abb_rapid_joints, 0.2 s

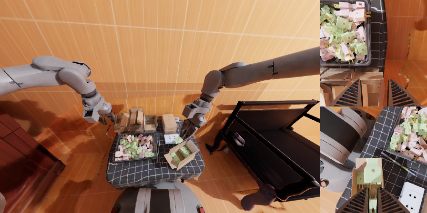R joints 84 -52 -143 -118 42 -8 59, 384 -128 219, -15 28 -95, 86 51 1, 14. L joints -36 84 80 -116 15 -49 -78, 471 329 227, 26 0 -97, -15 99 -4, 46. Base. Camera 39 23 649, 83 -2 -55, 0 -100 4
T_ROB_R: MoveAbsJ [84.4,-52.3,-143.5,-117.9,41.8,-8.4,59.5], vmax, fine, tool0;
T_ROB_R: g_MoveTo 14.4;
T_ROB_L: MoveAbsJ [-35.5,84.4,80.2,-116.3,14.8,-48.5,-78.3], vmax, fine, tool0;
T_ROB_L: g_MoveTo 45.9;
Set_base [0.0,0.0,0.0];

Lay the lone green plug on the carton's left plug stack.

T_ROB_R: MoveAbsJ [75.9,-51.2,-145.2,-114.0,37.2,-4.7,53.2], vmax, fine, tool0;
T_ROB_R: g_MoveTo 8.6;
T_ROB_L: g_MoveTo 45.7;
Set_base [-0.1,-0.1,0.0];
